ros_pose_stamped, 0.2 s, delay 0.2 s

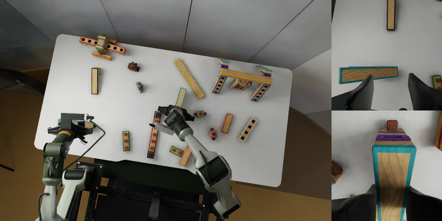R 348 -49 76, 26 -3 -96, 12 99 0, 31. L 215 341 228, 45 11 -89, 17 -99 -4, 46. Camera 210 -23 1295, 11 2 -99, 18 -98 0
right_pose: {position: {x: 0.3483, y: -0.0489, z: 0.0763}, orientation: {x: 0.060, y: 0.989, z: -0.007, w: 0.132}}
right_gripper: {position: 0.0314}
left_pose: {position: {x: 0.2148, y: 0.3411, z: 0.2277}, orientation: {x: -0.969, y: -0.077, z: -0.234, w: 0.037}}
left_gripper: {position: 0.0457}

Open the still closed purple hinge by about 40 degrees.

right_pose: {position: {x: 0.3387, y: -0.0471, z: 0.0871}, orientation: {x: 0.059, y: 0.960, z: -0.016, w: 0.273}}
right_gripper: {position: 0.0000}
left_gripper: {position: 0.0459}
